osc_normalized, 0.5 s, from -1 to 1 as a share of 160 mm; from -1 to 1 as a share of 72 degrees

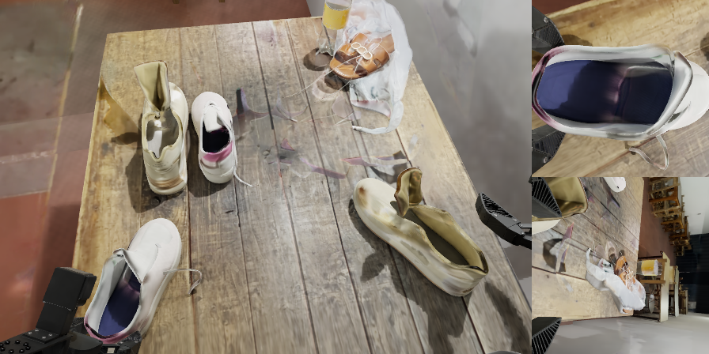R 363 -347 192, 90 22 -38, 23 -97 -2, 104. L 246 327 50, 30 -13 -94, -41 -91 -1, 80. Camera 159 77 714, 46 -7 -89, -15 -99 0

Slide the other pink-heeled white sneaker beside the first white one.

[-0.143, 0.029, -0.123, -0.102, 0.243, 0.035, -0.87, 0.087, -0.261, 0.001, 0.010, 0.010, -0.022, -0.17]
